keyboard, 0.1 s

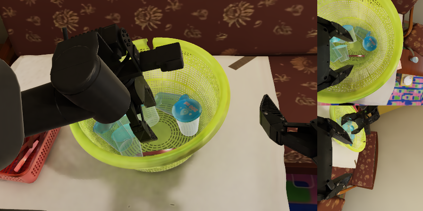R 176 413 351, -16 28 95, 99 -1 17, 108. L -84 590 426, 24 97 0, 4 -1 -100, 91. Camera 698, -9 77 63, 99 12 0

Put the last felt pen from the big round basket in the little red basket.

L> f10 s4 x40
